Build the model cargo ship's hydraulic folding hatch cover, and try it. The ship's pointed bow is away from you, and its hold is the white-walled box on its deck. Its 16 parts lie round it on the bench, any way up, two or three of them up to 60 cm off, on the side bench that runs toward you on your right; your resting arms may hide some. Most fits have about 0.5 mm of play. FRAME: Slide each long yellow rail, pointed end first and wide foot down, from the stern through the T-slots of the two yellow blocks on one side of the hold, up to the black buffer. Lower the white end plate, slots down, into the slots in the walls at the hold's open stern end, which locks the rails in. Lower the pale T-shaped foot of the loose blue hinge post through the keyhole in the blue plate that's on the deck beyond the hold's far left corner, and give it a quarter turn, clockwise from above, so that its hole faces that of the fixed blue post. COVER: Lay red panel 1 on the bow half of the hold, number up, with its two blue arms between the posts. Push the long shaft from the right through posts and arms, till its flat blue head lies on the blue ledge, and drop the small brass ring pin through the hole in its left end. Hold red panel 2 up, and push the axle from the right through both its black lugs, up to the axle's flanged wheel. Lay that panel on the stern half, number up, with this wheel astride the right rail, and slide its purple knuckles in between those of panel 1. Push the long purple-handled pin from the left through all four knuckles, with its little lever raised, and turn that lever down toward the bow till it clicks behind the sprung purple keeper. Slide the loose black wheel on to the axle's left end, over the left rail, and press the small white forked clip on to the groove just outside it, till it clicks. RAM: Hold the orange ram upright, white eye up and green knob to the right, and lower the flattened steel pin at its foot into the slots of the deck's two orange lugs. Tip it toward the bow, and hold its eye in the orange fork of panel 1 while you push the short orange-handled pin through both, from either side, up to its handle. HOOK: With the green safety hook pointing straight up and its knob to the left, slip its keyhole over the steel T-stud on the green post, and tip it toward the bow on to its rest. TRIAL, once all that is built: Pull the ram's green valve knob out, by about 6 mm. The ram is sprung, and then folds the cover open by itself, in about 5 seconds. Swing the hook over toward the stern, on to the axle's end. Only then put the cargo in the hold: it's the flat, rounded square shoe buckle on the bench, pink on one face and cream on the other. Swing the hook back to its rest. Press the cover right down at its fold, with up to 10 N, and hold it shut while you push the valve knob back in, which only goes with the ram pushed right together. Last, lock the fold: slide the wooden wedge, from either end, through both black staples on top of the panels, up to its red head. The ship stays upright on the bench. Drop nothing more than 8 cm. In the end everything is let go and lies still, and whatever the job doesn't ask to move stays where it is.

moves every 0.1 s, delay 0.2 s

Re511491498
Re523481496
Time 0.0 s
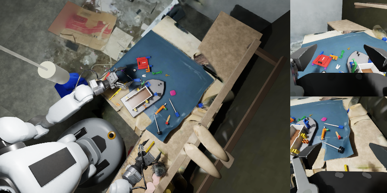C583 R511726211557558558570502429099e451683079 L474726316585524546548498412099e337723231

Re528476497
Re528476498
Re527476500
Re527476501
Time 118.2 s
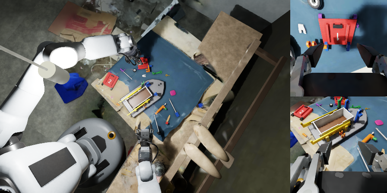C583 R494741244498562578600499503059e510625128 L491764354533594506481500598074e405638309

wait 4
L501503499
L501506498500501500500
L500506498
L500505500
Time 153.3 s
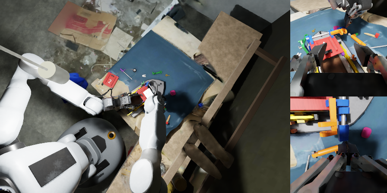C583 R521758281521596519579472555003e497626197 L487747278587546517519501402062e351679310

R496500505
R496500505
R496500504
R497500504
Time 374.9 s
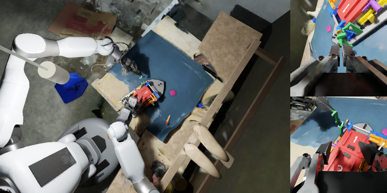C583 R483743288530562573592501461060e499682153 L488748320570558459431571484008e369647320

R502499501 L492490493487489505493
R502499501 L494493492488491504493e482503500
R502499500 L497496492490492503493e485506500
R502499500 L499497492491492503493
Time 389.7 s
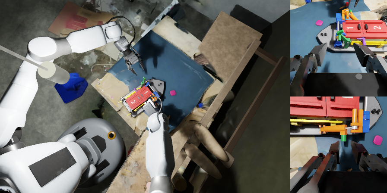C583 R508752271499594534579479558027e507622175 L486740321547564440420503440059e383653317

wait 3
R499505502
R499509503
R499510502
R500506501
R500505501
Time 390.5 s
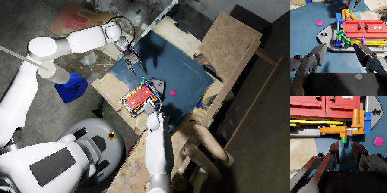C583 R508754272499594535578479558027e507623177 L486740321547564440420503440059e383653317

R499507502
R499509502
R499508502
R500506501
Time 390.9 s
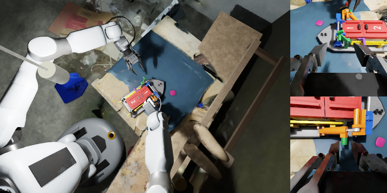C583 R507757273499594535579479558027e506625178 L486740321547564440420503440059e383653317

R500503500499500499474
R500501499499500499474
R500501499500500500485
R500500499500500500489
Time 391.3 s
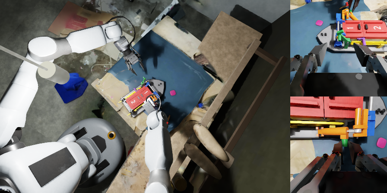C583 R507758273499594534578479559013e506626179 L486740321547564440420503440060e383653317

R500500499500500500488
R500500500500500500488
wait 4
R501500498
R501500497
R502501496
R502501496
R503501495
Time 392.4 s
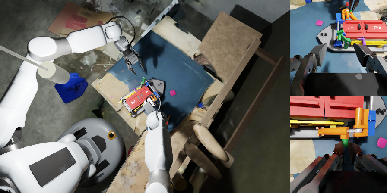C583 R507758273499594535578479559013e506626179 L486740321547564440420503440060e383653317

R503501494
R503501494
R503501495
R502501496499500500518
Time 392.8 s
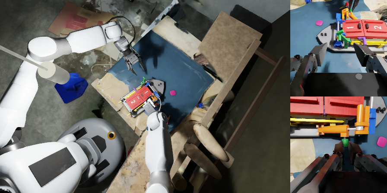C583 R508758272499594535578479559013e507626178 L486740321547564440420503440060e383653317

R501501497499500500518
R501501497500500500514
R501500498500500500505
hold
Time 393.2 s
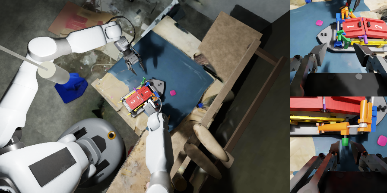C583 R509758271499594534578479559029e507626177 L486740321547564440420503440060e383653317

hold
hold
hold
hold
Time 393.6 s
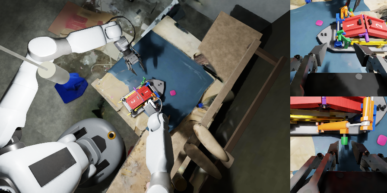C583 R509758271499594534578479558030e507626177 L486740321547564440420503440060e383653317

hold
hold
hold
hold
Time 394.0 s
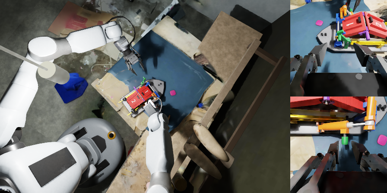C583 R509758271499594534578479559030e507626177 L486740321547564440420503440060e383653317

hold
hold
hold
hold
